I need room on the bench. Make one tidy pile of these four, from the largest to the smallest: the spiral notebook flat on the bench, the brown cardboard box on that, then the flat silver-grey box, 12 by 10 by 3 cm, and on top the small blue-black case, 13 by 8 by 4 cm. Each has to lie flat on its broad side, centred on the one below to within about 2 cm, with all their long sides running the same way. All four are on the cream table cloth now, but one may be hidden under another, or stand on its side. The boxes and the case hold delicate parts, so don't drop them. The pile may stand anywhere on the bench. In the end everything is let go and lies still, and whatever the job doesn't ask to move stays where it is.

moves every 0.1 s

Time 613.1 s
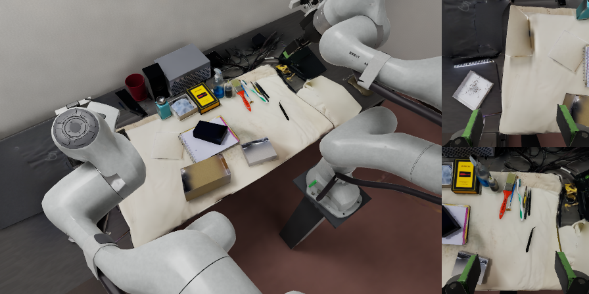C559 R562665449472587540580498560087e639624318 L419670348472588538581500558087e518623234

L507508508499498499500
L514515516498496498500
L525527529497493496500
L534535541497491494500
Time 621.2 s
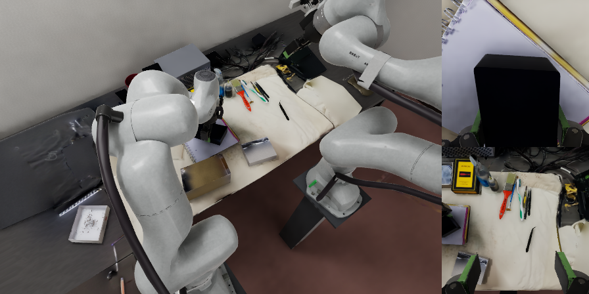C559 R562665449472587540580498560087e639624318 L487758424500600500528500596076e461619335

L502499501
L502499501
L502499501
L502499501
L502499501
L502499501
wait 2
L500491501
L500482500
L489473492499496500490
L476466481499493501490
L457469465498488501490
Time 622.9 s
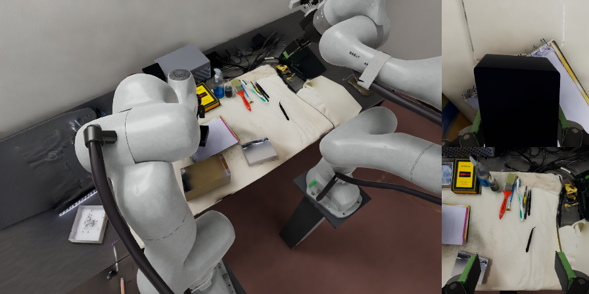C559 R562665449472587540580498560087e639624318 L467746409502600499501501600076e463607318

L437497443501479502490
L437505445501479502490
L438511447501478501490
L444516452501479501490
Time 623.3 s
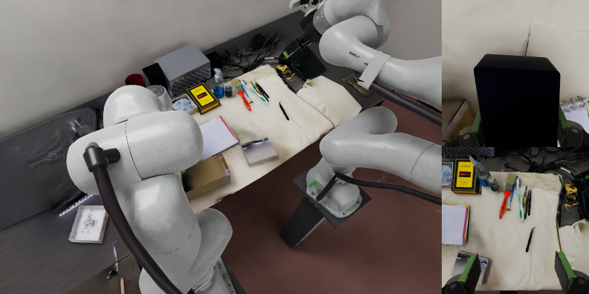C559 R562665449472587540580498560087e639624318 L447748393500600499477501597076e465603309

L449520458501481500490
L460520467501484500490
L468519474501486500490
L479515484501489500490
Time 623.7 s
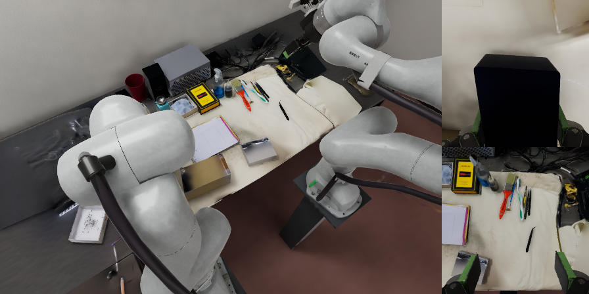C559 R562665449472587540580498560087e639624318 L434753381500600499462501592076e462603307

L486513490500492500490
L493511497500495500490
L497509501
L499508503
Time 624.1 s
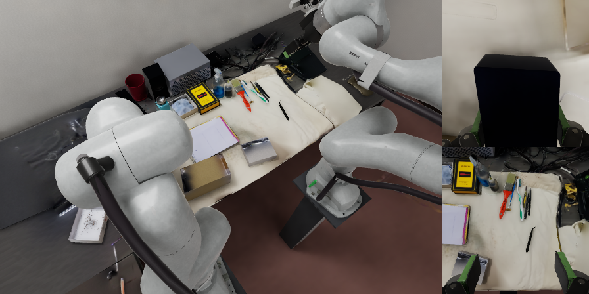C559 R562665449472587540580498560087e639624318 L431754379500600499456500590076e462603307

L499508503
L499508503
L499508503
L499508503
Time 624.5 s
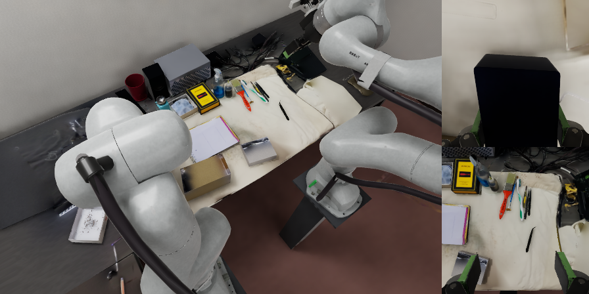C559 R562665449472587540580498560087e639624318 L431755379500600500456500590076e461603307

L499507503
L499504503
L499501504
L499499504
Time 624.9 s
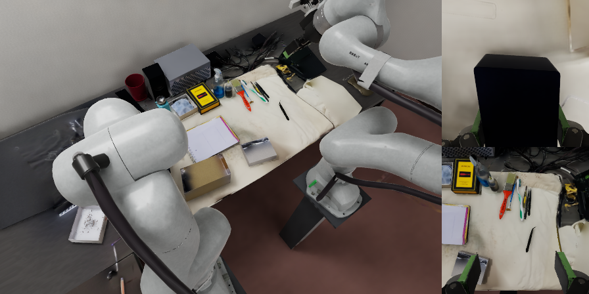C559 R562665449472587540580498560087e639624318 L431756379500600500456501590076e459604308

L499498504
L499498502
hold
hold
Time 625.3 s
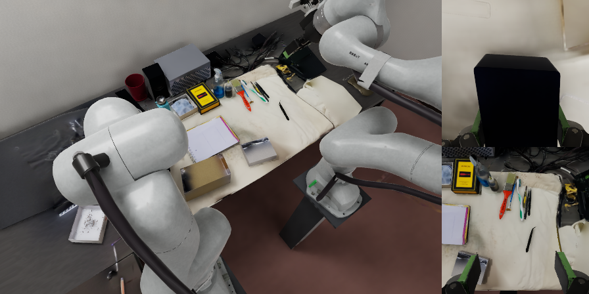C559 R562665449472587540580498560087e639624318 L431756380500600500456500590076e459604308

L500500498
L500500498
L501500498
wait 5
L500505499
L500509499500501500490
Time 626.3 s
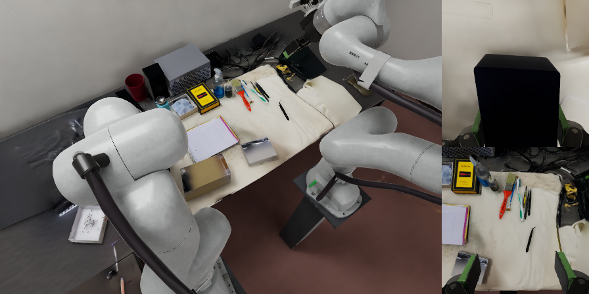C559 R562665449472587540580498560087e639624318 L431756379500600499456501590076e459604309

L500512498
L501514499
L500514502
L500513504
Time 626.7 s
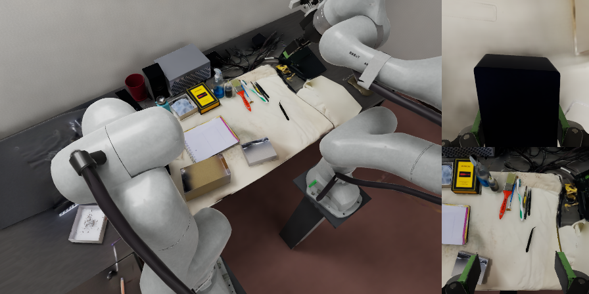C559 R562665449472587540580498560087e639624318 L431759378500600497457502590076e457605310

L500513505
L500512505
L500509505
L500506505
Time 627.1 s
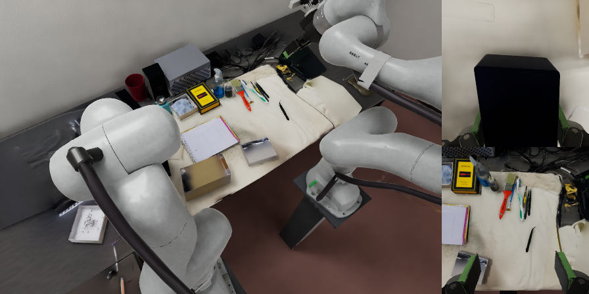C559 R562665449472587540580498560087e639624318 L431762378500600497457502590076e456606312

L500504504
L500504504
L501504503
L501504502
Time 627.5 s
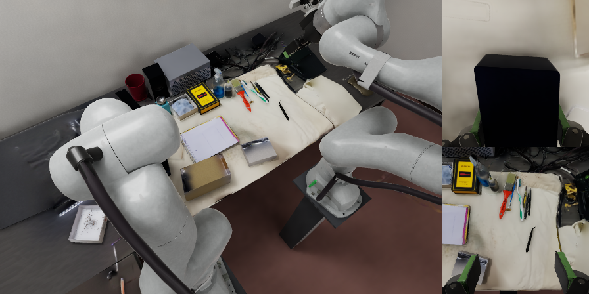C559 R562665449472587540580498560087e639624318 L431762379500600499457501590076e455607312

L502503500
L502503499
L502503499
R494508492497505500472 L502503499500500499514
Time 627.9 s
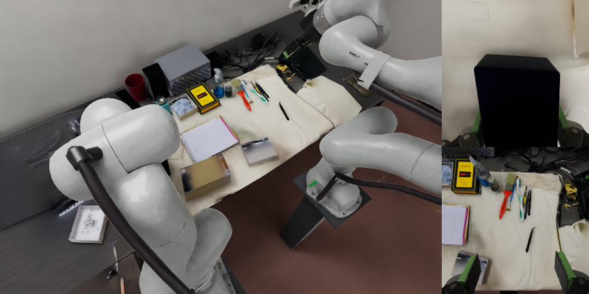C559 R562666449472587540580498560087e638624318 L431762379499600499457500590076e455607312

R488516484495511501472 L502503499500500499512
R478528472491519501473 L502502499500500499512
R471536462488525502490 L502500499500500499506
R468542456485530502500 L500492499
